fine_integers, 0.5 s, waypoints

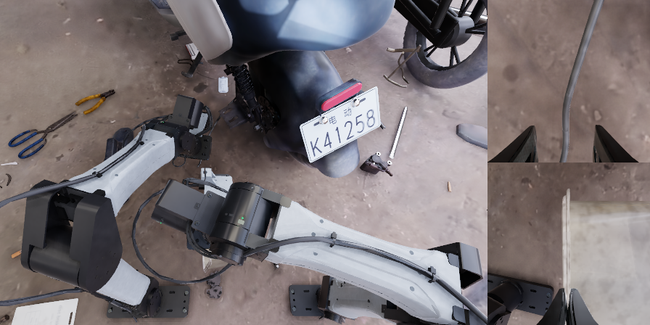R 133 61 219, 26 25 -93, 12 -97 -23, 5. L 402 124 111, 47 -7 -88, -16 -99 0, 39. Camera 1 -1 710, 51 -1 -86, -1 -100 1
13288,6106,21880,-28649,-1240,-4016,461,40162,12445,11073,30035,-2378,7531,3898

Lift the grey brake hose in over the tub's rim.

13288,6106,21880,-28649,-1240,-4016,0,43206,11686,7663,30530,691,7935,3968
